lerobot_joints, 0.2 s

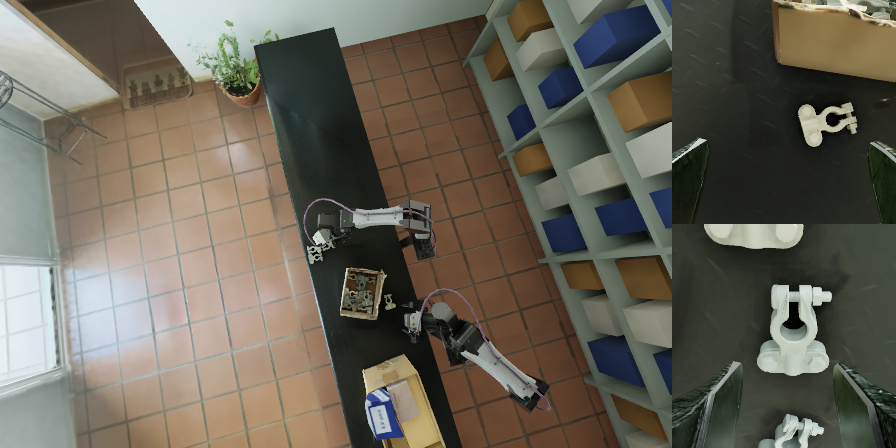R joints -18 107 75 -46 -9 -35, 340 -333 55, 23 8 -97, 31 -95 -1, 49. L joints -58 52 43 -36 -35 -29, 201 66 181, 80 -20 -57, -24 -97 -1, 87. Camera 411 -145 1331, -4 -17 -98, -97 25 0
{"right_j1.pos": -18.2, "right_j2.pos": 107.2, "right_j3.pos": 74.7, "right_j4.pos": -46.5, "right_j5.pos": -8.7, "right_j6.pos": -34.7, "right_grip.pos": 57, "left_j1.pos": -58.0, "left_j2.pos": 51.6, "left_j3.pos": 43.4, "left_j4.pos": -35.9, "left_j5.pos": -34.7, "left_j6.pos": -28.5, "left_grip.pos": 100}

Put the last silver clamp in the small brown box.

{"right_j1.pos": -18.3, "right_j2.pos": 110.4, "right_j3.pos": 71.0, "right_j4.pos": -39.4, "right_j5.pos": -8.7, "right_j6.pos": -34.9, "right_grip.pos": 58, "left_j1.pos": -58.0, "left_j2.pos": 51.6, "left_j3.pos": 43.4, "left_j4.pos": -35.9, "left_j5.pos": -34.7, "left_j6.pos": -28.5, "left_grip.pos": 100}
